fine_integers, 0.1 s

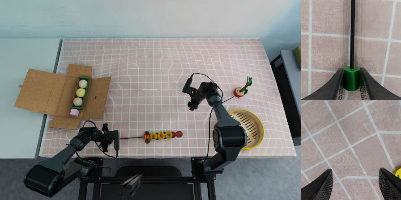R 346 -254 68, 7 10 -99, 89 -45 2, 55. L 145 199 22, 1 -22 -98, -100 -7 0, 19. Camera 6 -21 1016, 35 0 -94, 0 -100 0
34630,-25430,6818,-26331,-16177,-1745,5520,14485,19883,2214,21775,-20382,2359,1880

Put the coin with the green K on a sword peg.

40026,-30972,7338,-27070,-14629,-2047,5640,14483,19881,2214,21779,-20354,2351,488
